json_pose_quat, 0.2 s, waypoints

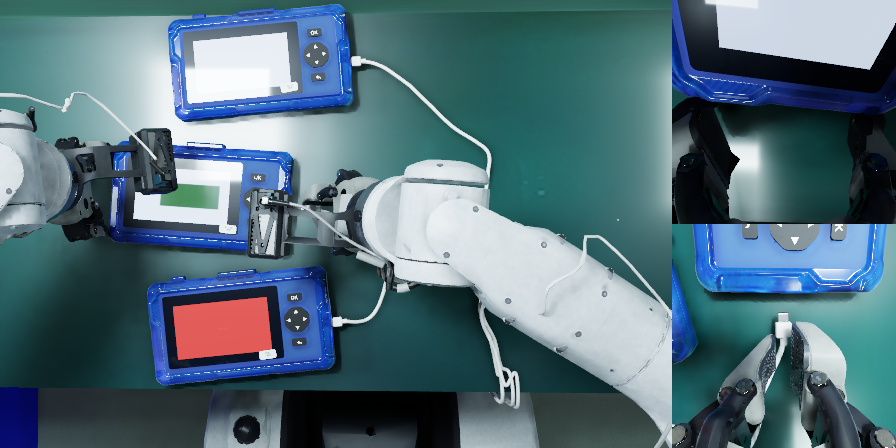R 332 55 28, 8 50 -86, 100 -6 6, 10. L 351 323 13, -1 -1 -100, -99 -15 1, 81. Camera 299 2 874, 2 4 -100, 0 -100 -4
{"right": {"position": [0.332, 0.055, 0.028], "rotation": [0.156, -0.698, -0.667, -0.208], "gripper": 0.010}, "left": {"position": [0.351, 0.323, 0.013], "rotation": [0.004, 0.760, -0.650, -0.001], "gripper": 0.081}}

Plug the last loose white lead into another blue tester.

{"right": {"position": [0.330, 0.056, 0.027], "rotation": [0.151, -0.696, -0.670, -0.208], "gripper": 0.000}, "left": {"position": [0.352, 0.323, 0.014], "rotation": [0.003, 0.759, -0.651, -0.001], "gripper": 0.080}}
